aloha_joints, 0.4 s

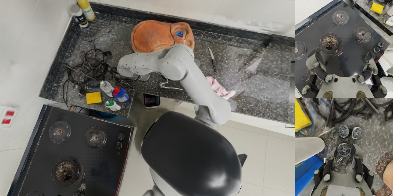R joints -136 84 100 -84 68 -4 16, 574 -181 60, 45 17 -88, 36 -93 0, 43. L joints 105 -53 -144 -120 11 -31 -78, 354 447 179, 74 -32 -59, -37 -93 4, 120. Camera 197 -8 1010, 11 -17 -98, -83 -56 0
[1.825, -0.922, -2.505, -2.090, 0.197, -0.541, -1.356, 1.00, -2.367, 1.471, 1.737, -1.461, 1.180, -0.071, 0.276, 0.36]

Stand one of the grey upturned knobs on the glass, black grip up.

[1.825, -0.922, -2.505, -2.090, 0.197, -0.541, -1.356, 1.00, -2.359, 1.469, 1.737, -1.467, 1.181, -0.072, 0.277, 0.22]
